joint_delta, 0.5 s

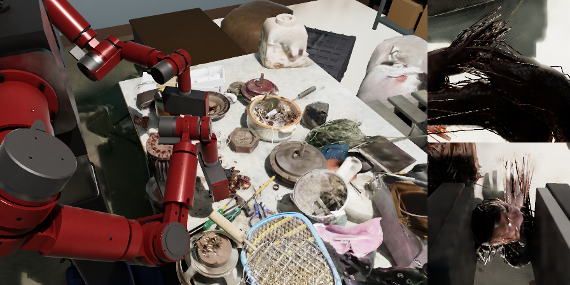R joints 137 -89 32 84 38 -100 -114, 393 -220 57, 12 9 -99, -10 -99 -10, 19. L joints -125 -119 146 -53 -12 97 -114, 428 95 58, 4 6 -100, 80 -61 -1, 58. Camera 131 -800 849, 30 67 -68, 91 -41 0

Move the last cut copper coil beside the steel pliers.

R561463532545537398544495 L376547428577458457606494
